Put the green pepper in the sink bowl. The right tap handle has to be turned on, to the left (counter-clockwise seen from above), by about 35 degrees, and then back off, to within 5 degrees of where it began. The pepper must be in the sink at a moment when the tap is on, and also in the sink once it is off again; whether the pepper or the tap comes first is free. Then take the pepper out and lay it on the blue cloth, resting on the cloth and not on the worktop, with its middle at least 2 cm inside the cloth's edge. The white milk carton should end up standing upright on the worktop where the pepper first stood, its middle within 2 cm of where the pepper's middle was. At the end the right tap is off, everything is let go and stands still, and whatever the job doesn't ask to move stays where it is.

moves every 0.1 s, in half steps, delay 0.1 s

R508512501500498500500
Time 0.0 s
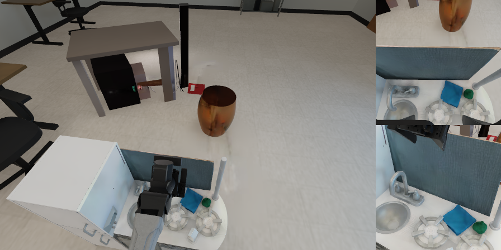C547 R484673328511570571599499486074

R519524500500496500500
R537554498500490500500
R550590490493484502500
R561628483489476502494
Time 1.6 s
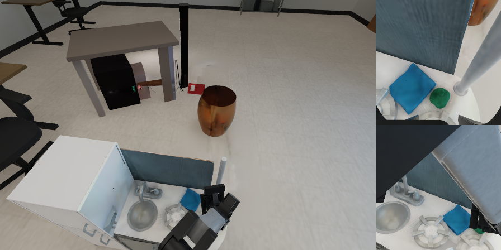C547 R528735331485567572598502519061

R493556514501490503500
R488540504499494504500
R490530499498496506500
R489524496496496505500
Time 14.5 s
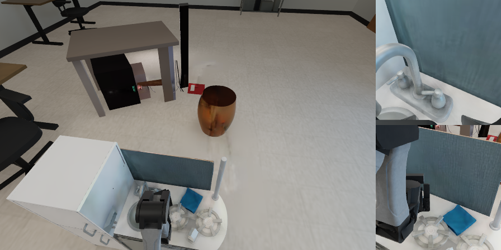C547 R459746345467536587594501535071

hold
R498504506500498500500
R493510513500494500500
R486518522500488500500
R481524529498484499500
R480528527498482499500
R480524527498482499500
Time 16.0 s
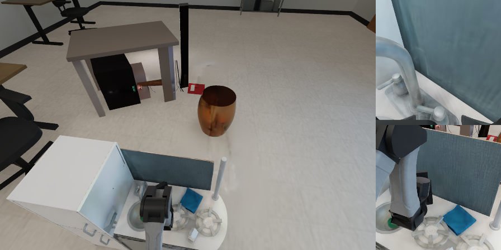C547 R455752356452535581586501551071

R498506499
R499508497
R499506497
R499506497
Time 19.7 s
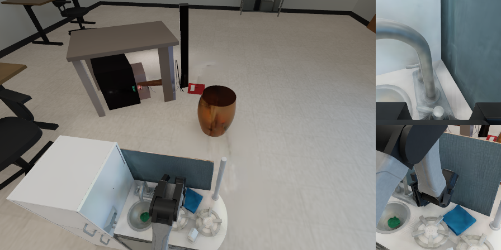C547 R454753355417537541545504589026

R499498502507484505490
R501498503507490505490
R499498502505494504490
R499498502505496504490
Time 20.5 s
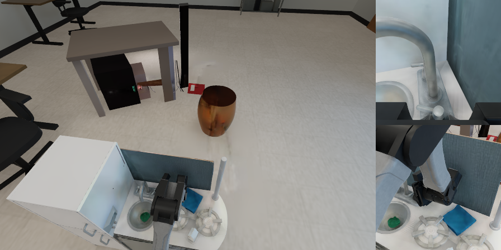C547 R454753355413536534538504592026

hold
hold
hold
R499498502503504499490
R501498503503508499490
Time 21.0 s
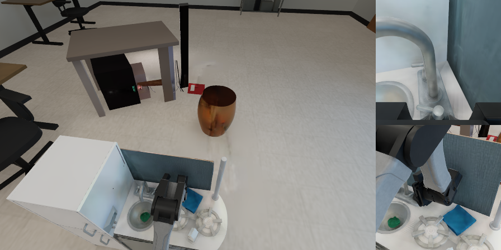C547 R454753355413535534538504593026

R500500500501514498490
R500500500501520498490
R500500500498526495490
R501500503494534494490
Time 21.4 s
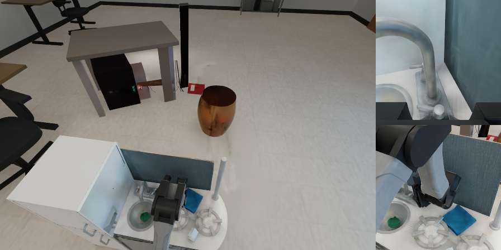C547 R454753355414531541543502590026

R504500501492538493490
R508502503490542492490
R508502503490544492490
R508500503489546494490
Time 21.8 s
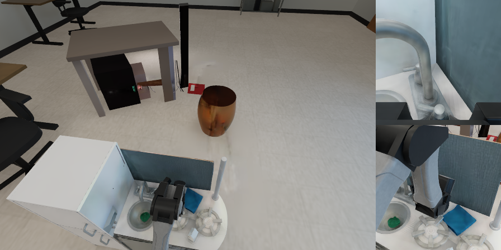C547 R454753355421531553556501583026

R508500503491546495490
R508500503491548495490
R508502503491548497490
R508500503491546497490
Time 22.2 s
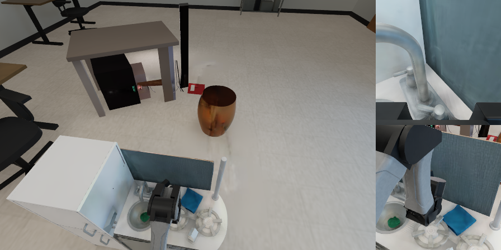C547 R454753355432532566570501571026

R508502501492544497490
R510500501492542497490
R508502501494536498490
R508500501494532498490
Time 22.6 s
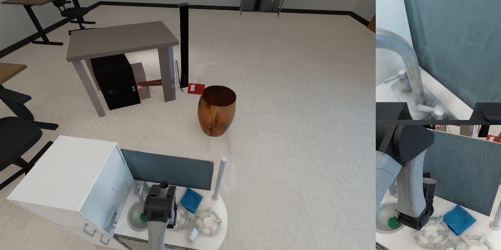C547 R454753355444534576580501559026

R508502501494526498490
R508500501494520498490
R508500501496516499490
R508500501496516499490
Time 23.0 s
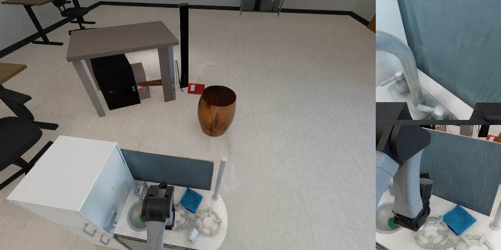C547 R454753355448534578583501555026

R508500501496516499537
R508500501496514499537
R506500500496510501527
R498496499497504503505
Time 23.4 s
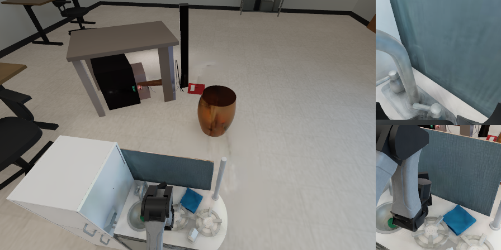C547 R456754356454536581587500550060

R496494499
R496494499
R497494501
R497494501
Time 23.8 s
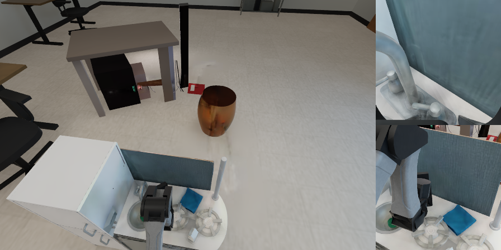C547 R456754355455537581588501548061

R496494501
R497494501
R497496501
R498496499
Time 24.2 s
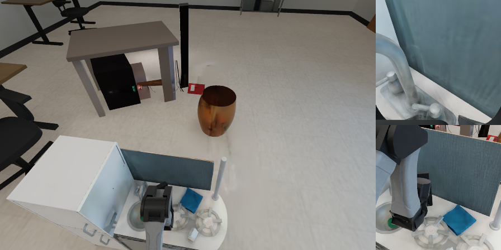C547 R456754356455537582588501548061

R498498499
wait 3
R503494492500502500500
R507490486500506500500
R514478471502514501500
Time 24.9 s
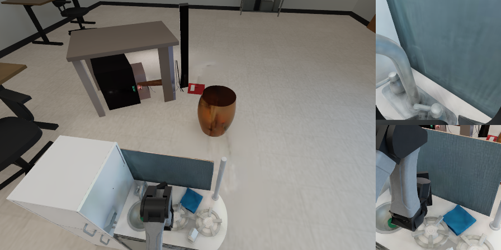C547 R456753355455537581588502548061

R523468466503522499500
R530462451495536502500
R535458442491548507500
R523466442478560520500
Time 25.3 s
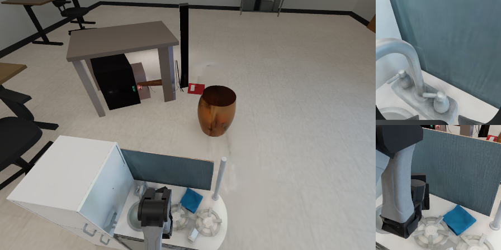C547 R458748346462538584592504540061

R511480446468570531500
R500494451462580542500
R498498457462588546500
R497504461461592550500
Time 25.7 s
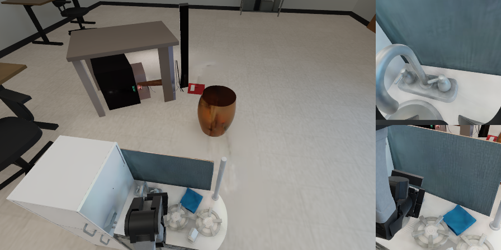C547 R456745335480551584597522509061

R496502464465596551500
R491498471469598551500
R483498477472600549500
R475494491475602546500
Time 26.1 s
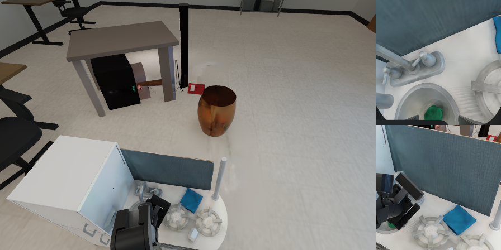C547 R453748323501572570584537461061

R467488509481604546500
R460486522487602542500
R460490524489598538500
R463500527491586531500
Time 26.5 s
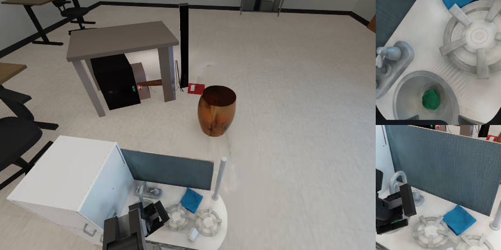C547 R448750316515587547549534420061

R468512531492576523500
R479528529492554512500
R490538522490538503500
R498530516496522501500
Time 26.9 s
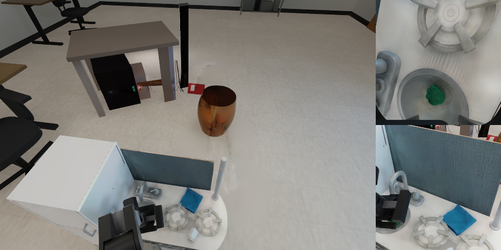C547 R443750318520592534515531406061

R497520514499512497500
R499514510
R499516510
R499516508
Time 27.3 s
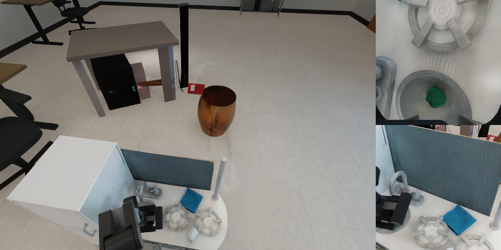C547 R443752319521593531508530405061

R502516507
R502512505
R502506505
R501502504
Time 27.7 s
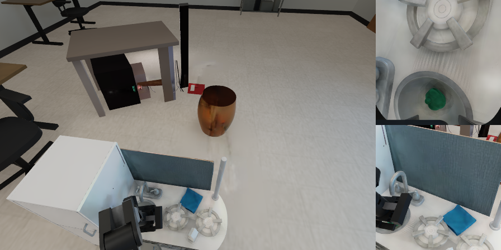C547 R443753319523593530508529405061

hold
hold
hold
hold
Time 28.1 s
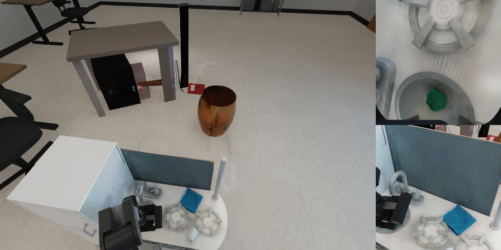C547 R443753320523592531508530405061

R497512501496500499500
R494522504494500498500
R492542510488500492500
R491556514482500485500
R493560521481498481500
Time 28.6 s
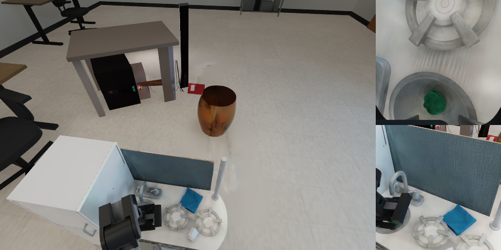C547 R442758321526593526510524403061

R494556528483496477500
R500544525486496480500
R502538524488494481500
R507530511490496486500
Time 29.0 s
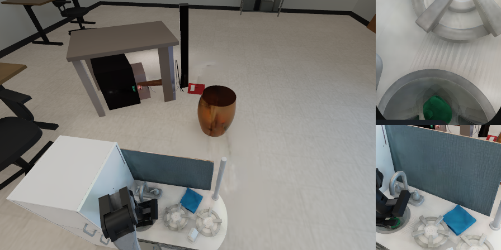C547 R440768326536592517513513402061

R507522505493496491500
R503510503496496494500
R502504501
R503502497
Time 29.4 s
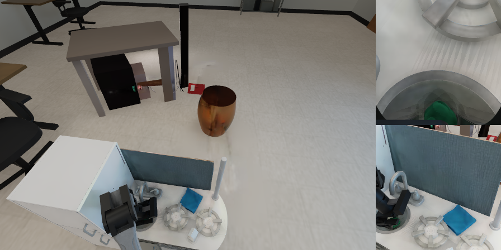C547 R441771327540590514514509401061

R504502495
R502502494
R502504494
R502504494
R501502496
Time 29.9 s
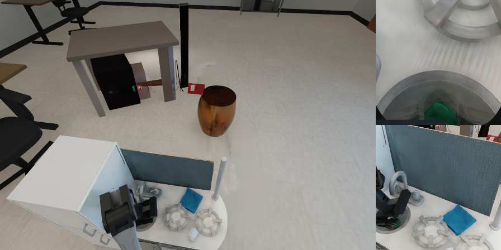C547 R441771327541590514515508401061

hold
hold
R501500498500500500495
R501500498500500500495
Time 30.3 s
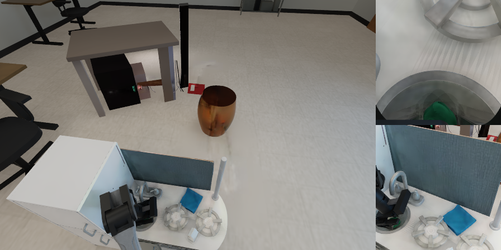C547 R441771327541590514516508402060

R501500498500500500489
R501500498500500500489
R501500498500500500489
R501500498500500500489
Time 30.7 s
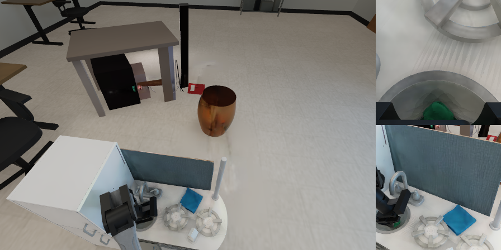C547 R441771327541590514516508402042

R501498498500500500495
R501498498500500500489
R502488494503502503495
R501478490507504509495
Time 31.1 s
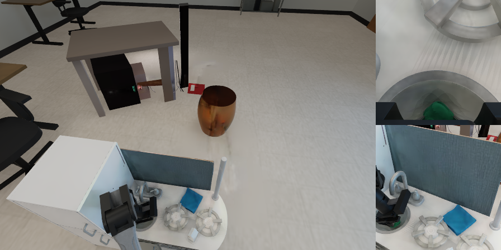C547 R441771326541590513516507402038

R502448477518506521495
R499418474528510533505
R502390477532508537500
R503380484532506537500
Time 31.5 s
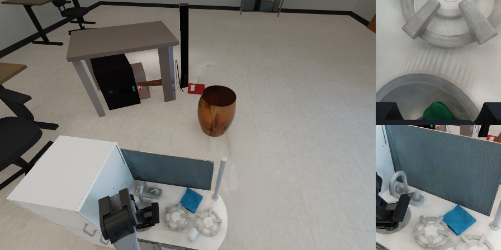C547 R442765321534591522515518403038

R530396498524494523500
R552412514519482513500
R589432536511464493500
R614446545502448477500
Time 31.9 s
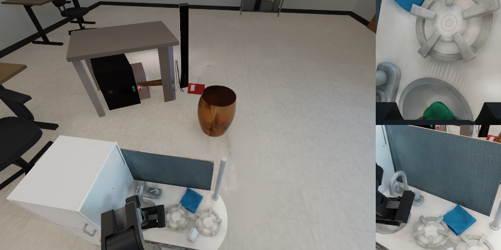C547 R449750321524591535514532406038

R630456552497436467500
R634458560494428462500
R631452578499424461500
R633454585498422459500
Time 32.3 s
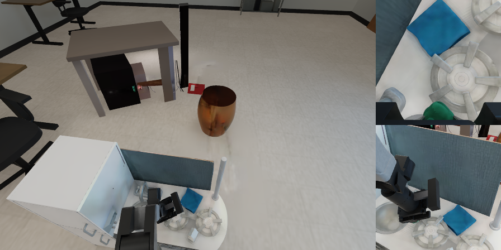C547 R471746327529588538541524412038

R631468574494424457500
R628484564490428456500
R606500548488436462500
R591508543490446469500
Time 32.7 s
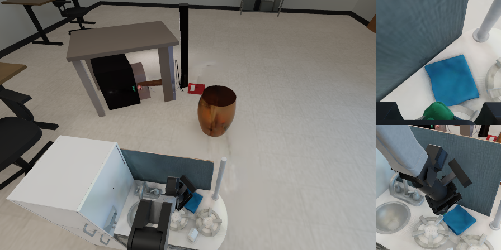C547 R492741339534582546570510430038

R559514531495460479500
R536518523498474489500
R517510517499484496500
R511500517503490499500
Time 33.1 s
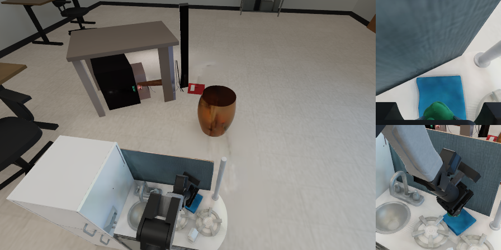C547 R500745342534581548583498444038

R512490519506496502500
R512488521508498503500
R510488519508500503500
R510490519508500503500
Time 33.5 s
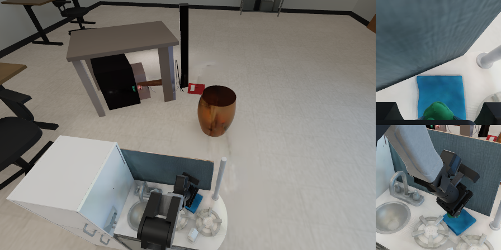C547 R501746342533581548584497446038

R509492516506500502500
R505494510
hold
hold
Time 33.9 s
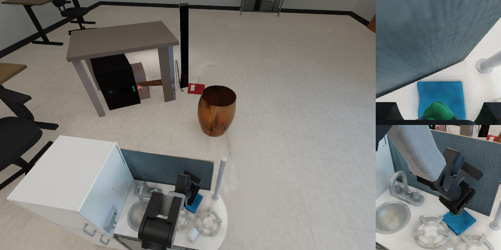C547 R502745344533580550584499446038

hold
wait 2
R505510498500500500490
R510516497
R510532495
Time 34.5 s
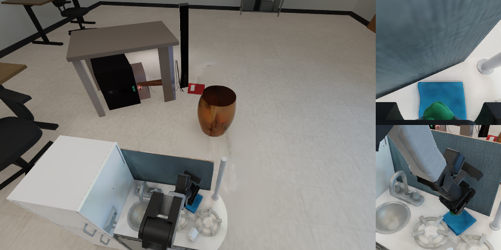C547 R502745344533580551584500446037

R511542493
R505544491
R501540490
R499528491
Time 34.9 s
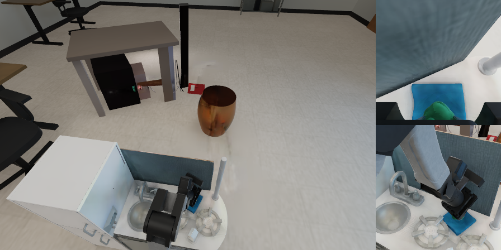C547 R504751344533579551584500446037

R496520492
R496512492
R496508492
R498506493
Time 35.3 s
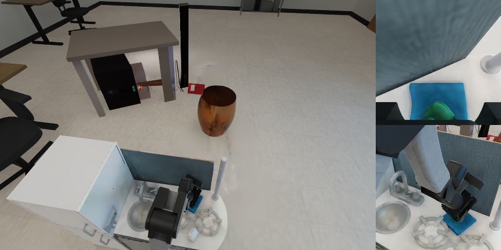C547 R504754344533580551584500446037

R498504493
R498506493498500499532
R498504493498500499532
R497504490497500501522
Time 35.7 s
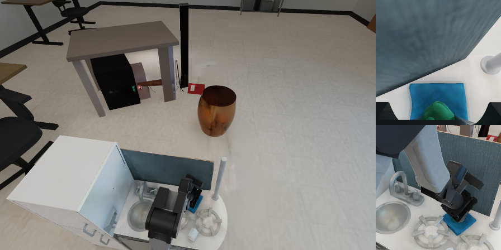C547 R504754345533579551584500446056

R497504490
R497504490
R497504490
R498504493
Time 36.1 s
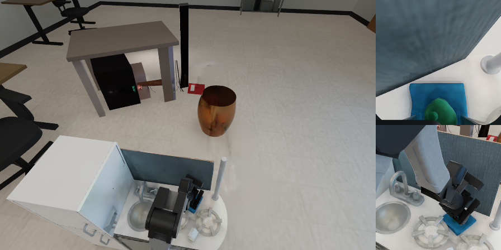C547 R504754344533579551584500446068

R499502496
hold
hold
hold
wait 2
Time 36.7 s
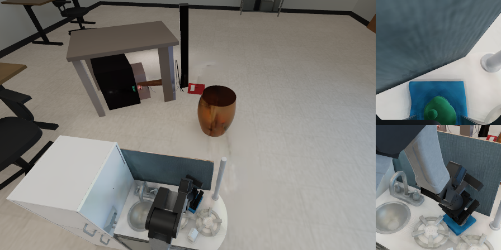C547 R504754344532580550584500446068

hold
R498490499
R498480499
R498456499
R498430506505500498500
R499394508512502496500
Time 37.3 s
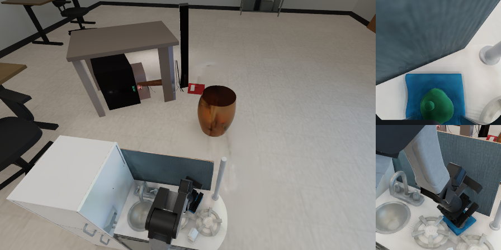C547 R503755340531583546584498446068

R499374508515502495500
R494380470513504494500
R487398434512506491500
R485424393509510493500
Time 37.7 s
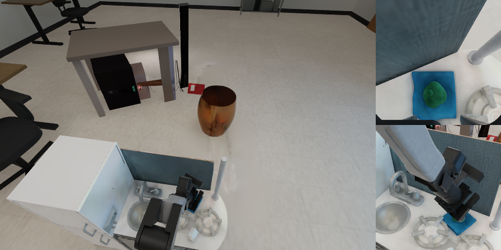C547 R502740335532582547584498446068

R485440376507514492500
R488454373509518493500
R492462378511520493500
R496472397510520495500
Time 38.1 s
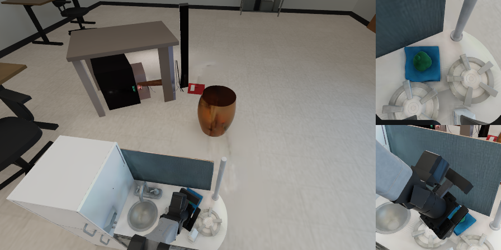C547 R497733312535582546582497443068

R498480415512518496500
R503484444512514496500
R505486462510512497500
R506486483508508496500
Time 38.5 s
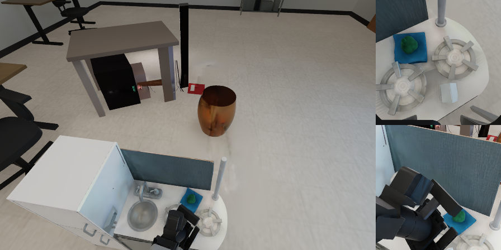C547 R496731296538581546578498438068

R507488498508506496500
R507488505505506498500
R507490505505506498500
R507490505505506498500
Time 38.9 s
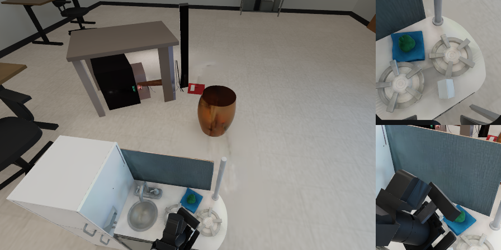C547 R496731294538580546578499437068

R508488507508506496500
R508488507506504496500
R507492505503504497500
R504496501
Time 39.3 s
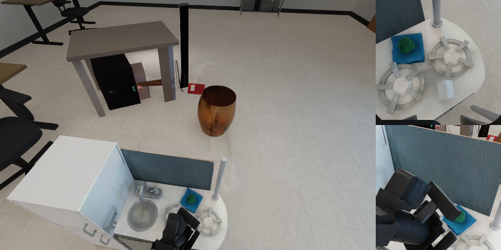C547 R496730295539579546577499436068

R503496503
R501496503
R501498504
R499498504
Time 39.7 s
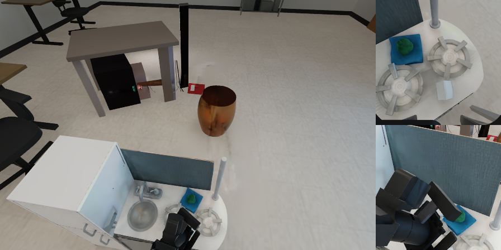C547 R497730295540579546576499435068

R499498504
R499498504
R499498504
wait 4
R508508501503494499500
R517518500505488498500
R525544496506480496500
R520576480497472497500
R511592481492470497500
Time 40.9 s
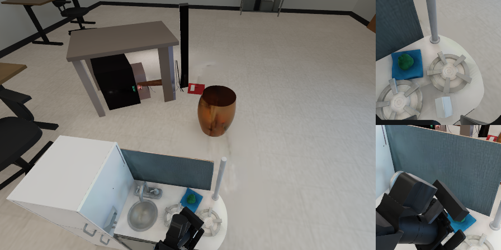C547 R503730300545571555576502435068

R504594489494472498500
R496588494496476499500
R490586492494482500500
R486574491492488504500
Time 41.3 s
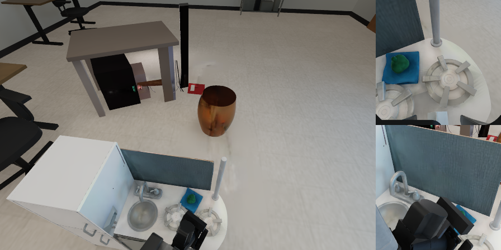C547 R508741303544564563582501442068

R489562490492492504500
R493542495495492502500
R496530499497494501500
R497518501500494500500
